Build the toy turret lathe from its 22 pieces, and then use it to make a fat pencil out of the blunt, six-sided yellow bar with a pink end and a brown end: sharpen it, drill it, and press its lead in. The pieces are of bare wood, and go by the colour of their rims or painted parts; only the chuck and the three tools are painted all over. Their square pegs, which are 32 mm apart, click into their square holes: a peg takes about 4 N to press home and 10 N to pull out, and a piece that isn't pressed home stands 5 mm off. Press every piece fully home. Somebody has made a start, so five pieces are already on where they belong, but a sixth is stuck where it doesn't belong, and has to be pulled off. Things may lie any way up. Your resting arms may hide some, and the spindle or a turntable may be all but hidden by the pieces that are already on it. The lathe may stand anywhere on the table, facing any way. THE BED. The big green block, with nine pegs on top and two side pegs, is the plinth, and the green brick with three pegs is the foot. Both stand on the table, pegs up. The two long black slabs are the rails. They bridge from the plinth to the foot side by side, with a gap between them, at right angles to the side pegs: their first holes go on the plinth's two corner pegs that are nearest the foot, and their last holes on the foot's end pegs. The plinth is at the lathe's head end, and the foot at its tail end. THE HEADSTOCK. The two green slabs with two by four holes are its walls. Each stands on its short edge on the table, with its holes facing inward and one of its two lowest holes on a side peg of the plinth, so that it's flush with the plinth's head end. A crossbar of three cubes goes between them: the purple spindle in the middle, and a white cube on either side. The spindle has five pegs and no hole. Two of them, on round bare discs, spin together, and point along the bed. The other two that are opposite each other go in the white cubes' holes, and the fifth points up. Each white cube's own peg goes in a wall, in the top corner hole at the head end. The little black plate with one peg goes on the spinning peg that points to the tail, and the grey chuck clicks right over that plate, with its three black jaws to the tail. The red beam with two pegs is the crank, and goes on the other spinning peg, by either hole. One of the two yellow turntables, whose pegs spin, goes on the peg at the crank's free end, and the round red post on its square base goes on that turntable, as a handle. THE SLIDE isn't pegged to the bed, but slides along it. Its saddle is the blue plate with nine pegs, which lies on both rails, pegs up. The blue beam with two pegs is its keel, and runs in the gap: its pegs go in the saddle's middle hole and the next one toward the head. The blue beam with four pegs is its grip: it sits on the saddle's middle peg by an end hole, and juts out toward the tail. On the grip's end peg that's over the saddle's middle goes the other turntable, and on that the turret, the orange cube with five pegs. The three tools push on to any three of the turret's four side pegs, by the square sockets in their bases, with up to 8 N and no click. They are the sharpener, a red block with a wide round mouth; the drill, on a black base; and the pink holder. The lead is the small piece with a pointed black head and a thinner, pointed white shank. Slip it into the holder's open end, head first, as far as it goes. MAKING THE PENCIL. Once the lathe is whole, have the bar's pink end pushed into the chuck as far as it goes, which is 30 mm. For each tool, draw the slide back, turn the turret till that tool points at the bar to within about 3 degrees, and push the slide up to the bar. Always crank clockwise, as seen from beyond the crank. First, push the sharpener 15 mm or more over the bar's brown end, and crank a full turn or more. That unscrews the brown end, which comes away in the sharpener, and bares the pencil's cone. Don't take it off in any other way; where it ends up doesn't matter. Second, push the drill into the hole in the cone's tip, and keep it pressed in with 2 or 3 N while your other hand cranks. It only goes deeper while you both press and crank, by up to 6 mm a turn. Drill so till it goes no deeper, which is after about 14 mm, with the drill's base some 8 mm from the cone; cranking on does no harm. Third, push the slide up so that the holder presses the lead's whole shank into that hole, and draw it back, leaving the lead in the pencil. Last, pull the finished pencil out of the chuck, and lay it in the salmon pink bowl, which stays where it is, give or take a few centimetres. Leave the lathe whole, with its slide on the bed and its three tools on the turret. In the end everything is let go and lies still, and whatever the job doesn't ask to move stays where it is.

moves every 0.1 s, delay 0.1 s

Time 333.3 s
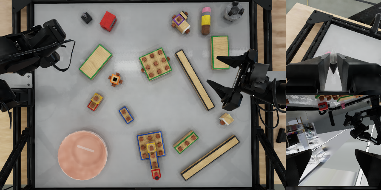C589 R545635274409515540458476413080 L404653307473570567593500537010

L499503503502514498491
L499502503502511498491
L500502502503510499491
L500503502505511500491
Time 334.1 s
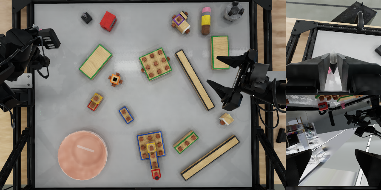C589 R545635274409515540458476413080 L402655309498560580600498504010

L499498503512513503491
L499499502508507502491
L500500500503502501491
hold
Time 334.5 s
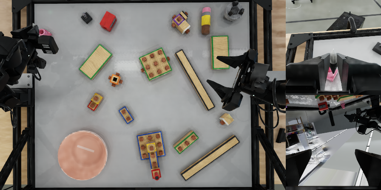C589 R545635274409515540458476413080 L402655310506551586600501493010

hold
hold
hold
L502503499497501500491
L507508497492503500491
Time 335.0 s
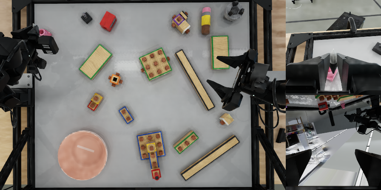C589 R545635274409515540458476413080 L402655310505552585600502493010

L514514493484504501491
L519521488476505501491
L520525481470504501491
L519527475465502502491
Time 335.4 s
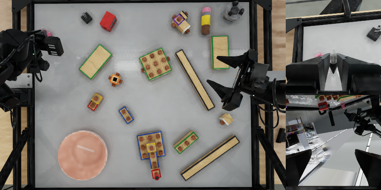C589 R545635274409515540458476413080 L409662305510575565599499486010

L518525470463499503491
L515521467463496504491
L511515466466494505491
L508510470471493505491
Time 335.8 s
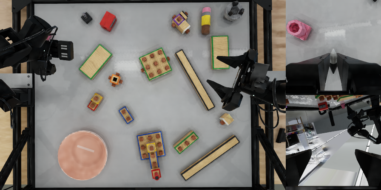C589 R545635274409515540458476413080 L415670293504598521600497492010

L506506476477494504491
L504503485486496503491
L501501494494498502491
hold
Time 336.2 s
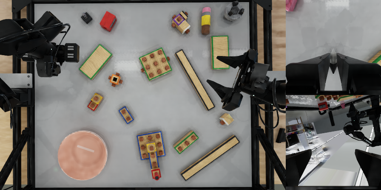C589 R545635274409515540458476413080 L417672287500600499600500498010

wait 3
L500501499
L499502498
L498504498
L499505499
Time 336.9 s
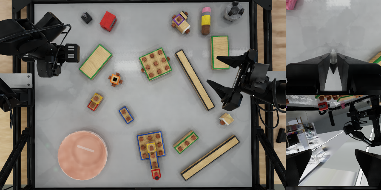C589 R545635274409515540458476413080 L417672287500600499600500499010

L500505500
L500503499
L500503500
L499504500
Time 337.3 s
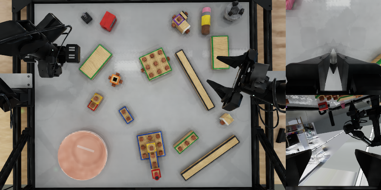C589 R545635274409515540458476413080 L417674287500600499600500499010

L499506499
L499504499
L500504500
L499504500
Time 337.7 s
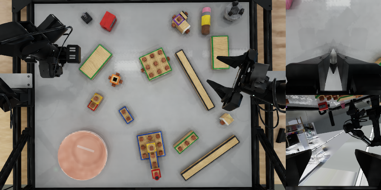C589 R545635274409515540458476413080 L417675287500600499600500499010

L500505500
L499504499
hold
hold
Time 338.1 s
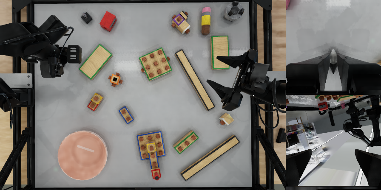C589 R545635274409515540458476413080 L417677287500600500600500499010

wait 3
L500500500500500500515
L500500500500500500515
R497491494502496496483 L500493500500500500512
R494482489505493492483 L501487501
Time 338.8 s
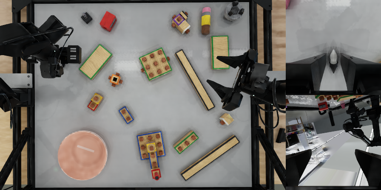C589 R544633272409517537460479411069 L417675287500600500600500499023

R492475484507490489473 L502480501
R491474483507489488482 L502477501
R492472482507488488490 L501472501
R492473481507487489500 L501470501
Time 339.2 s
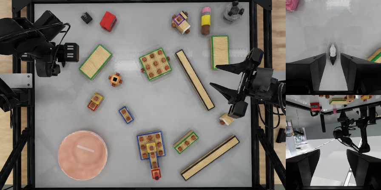C589 R541623266407527527470492405048 L417667287500600500600500499023

R493473480508487489500 L501467501
R494473480508487489500 L500465500
R496484488505492493500 L501478500
R499495497501498498500 L501492500
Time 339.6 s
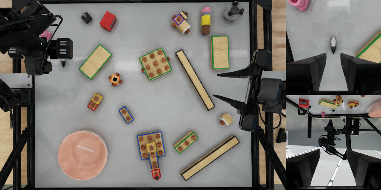C589 R539614259408537514487505401048 L416656287499600499600501499023

hold
hold
hold
hold
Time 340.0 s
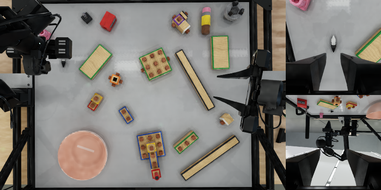C589 R539614259408538515486505401048 L417655287500600500600500499023

hold
hold
L500500500
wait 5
R497503496501498499500
R491514487502493494500
R485530473503486488500
R483545461504480483500
R485557452505475479500
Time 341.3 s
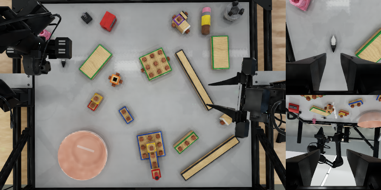C589 R534625249413550502503509400048 L417655287500600500600500499023

R492565447505472477500
R502569445504471477500
R512567448503471478500
R520562454503473479500
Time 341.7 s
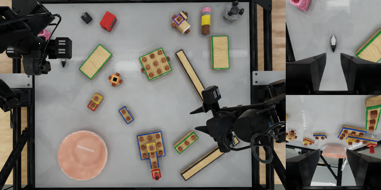C589 R535653228439576476544508411048 L417655287500600500600500499023

R523553463502477482500
R522540474502483486500
R515524486501490491500
R506509494500496496500
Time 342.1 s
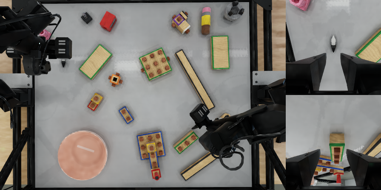C589 R544670217463586466566499425048 L417655287500600500600500499023

R502503499
hold
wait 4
R498503499
R496505498
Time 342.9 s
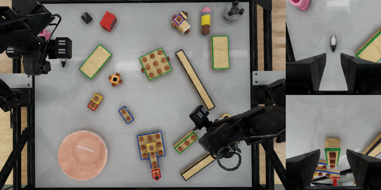C589 R545671216464587466566498425048 L417655287500600500600500499023

R496504498500500501500
R497505499
R498505499
R498505498
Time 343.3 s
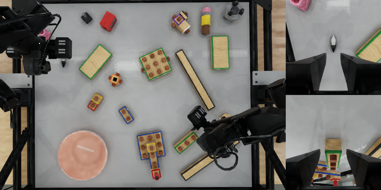C589 R543673216463587466566498425048 L417655287500600500600500499023

R498505498
R498504499
R498503499
R499502499
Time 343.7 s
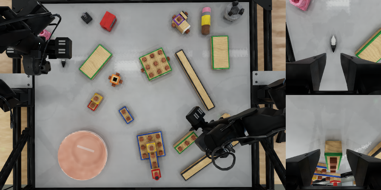C589 R542674215464587466566498425048 L417655287500600500600500499023

R499503499
R498503499
R498504499
R498504499
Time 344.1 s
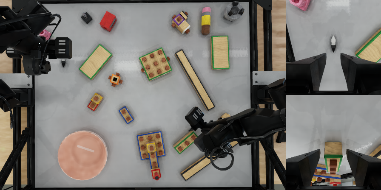C589 R542676215464587466567498425048 L417655287500600500600500499023

R498504498
R498504499
R499504499
R499502499
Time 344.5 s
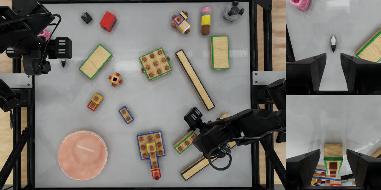C589 R541677214464587466567498425048 L417655287500600500600500499023

hold
R500500500500500500460
R500500500500500500460
R500500500500500500465
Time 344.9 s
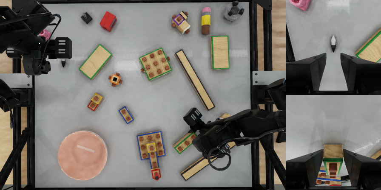C589 R541677214464587466567498425031 L417655287500600500600500499023

R500500500500500500469
R500500500500501500469
R500500500500500500469
hold
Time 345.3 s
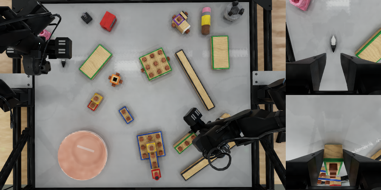C589 R541677214463587466566498425031 L417655287500600500600500499023

hold
hold
hold
R504491503
R507483506
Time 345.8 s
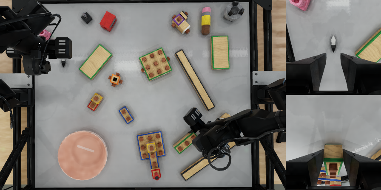C589 R542676214463587466566498425031 L417655287500600500600500499023

R506482514500505500490
R501483519500510500490
R499491518500510500490
R497497513500508500490
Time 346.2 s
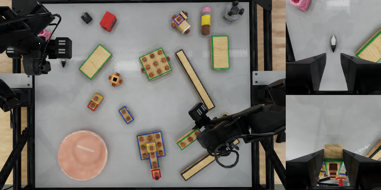C589 R543670221461587470558498419031 L417655287500600500600500499023

R497500509500506500490
R496500508500506500490
R497500508500506500490
R498500507500505500490
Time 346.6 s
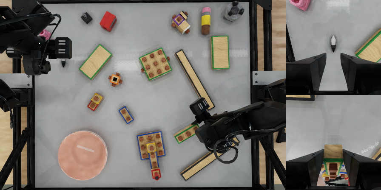C589 R541670224458587473552498415031 L417655287500600500600500499023

R498502505500503500490
R499504503500502500490
R499504503500502501490
R499504502
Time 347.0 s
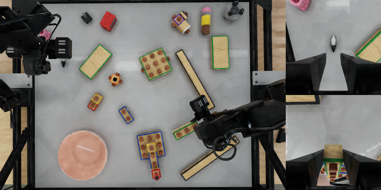C589 R541672225457587475549499413031 L417655287500600500600500499023

R499505503500502500490
R499504502
R499503502500502500490
R500504502
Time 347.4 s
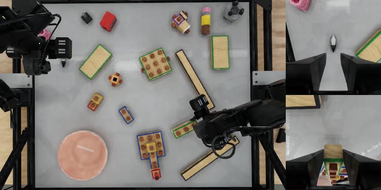C589 R540673226456587476547499412031 L417655287500600500600500499023

R499504502
R499504502500502500490
R499504502
R500505502
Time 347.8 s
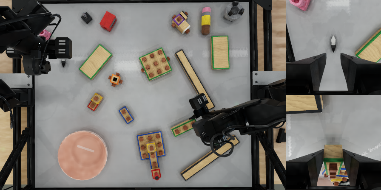C589 R540675227456587477545499411031 L417655287500600500600500499023

R499504502500501500490
R499502501
hold
hold
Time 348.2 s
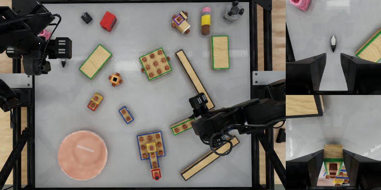C589 R540676228456587477544499410031 L417655287500600500600500499023

hold
R500500501
R501502501
R501504501
R500504500
R500505500
R500505500
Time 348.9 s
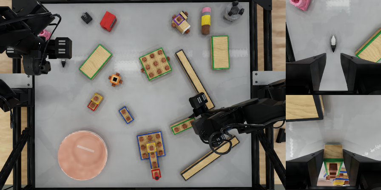C589 R540677228456587477544499410031 L417655287500600500600500499023

R500503500
hold
hold
R500500500
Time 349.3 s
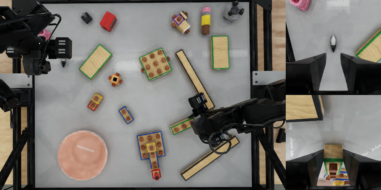C589 R540677228455586477544499410031 L417655287500600500600500499023

hold
hold
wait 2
R501501500500500500515
R500500500500500500515
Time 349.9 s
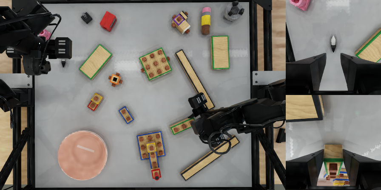C589 R540677228455586477544499410032 L417655287500600500600500499023

R500500500500500500513
hold
hold
hold
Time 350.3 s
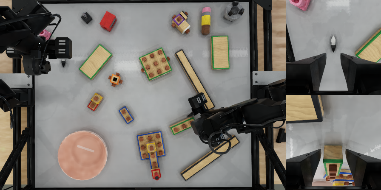C589 R540677228455587477544499410044 L417655287500600500600500499023

hold
R500490500
R501479500
R500466495500500498500
R501461490500499496500
R504459480500499492500
